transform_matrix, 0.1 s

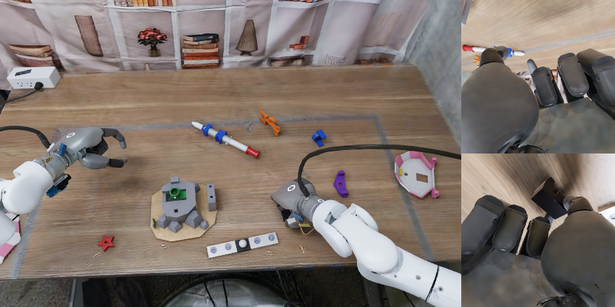R 412 -182 21, 3 -15 -99, -99 -17 -1, 23, tips -46 -148 232, -46 -180 232, -14 -138 140, 5 -143 133, 21 -150 124. L 564 233 132, 9 -49 -86, 98 19 0, 35, tips -67 146 221, -66 190 221, -32 150 130, -10 154 129, 2 168 110. Camera 34 -9 875, 57 -4 -82, -7 -100 0
right matrix: 0.165 -0.986 0.032 0.412 -0.974 -0.168 -0.152 -0.182 0.155 -0.006 -0.988 0.021; gripper: 0.023; thumb: -0.046 -0.148 0.232; index: -0.046 -0.180 0.232; middle: -0.014 -0.138 0.140; ring: 0.005 -0.143 0.133; little: 0.021 -0.150 0.124
left matrix: -0.166 0.982 0.095 0.564 0.849 0.191 -0.493 0.233 -0.502 -0.001 -0.865 0.132; gripper: 0.035; thumb: -0.067 0.146 0.221; index: -0.066 0.190 0.221; middle: -0.032 0.150 0.130; ring: -0.010 0.154 0.129; little: 0.002 0.168 0.110

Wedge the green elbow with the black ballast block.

right matrix: 0.166 -0.986 0.032 0.412 -0.974 -0.169 -0.151 -0.182 0.154 -0.006 -0.988 0.021; gripper: 0.013; index: -0.046 -0.181 0.233
left matrix: -0.165 0.982 0.095 0.564 0.849 0.191 -0.493 0.233 -0.502 -0.001 -0.865 0.132; gripper: 0.037; index: -0.066 0.189 0.221
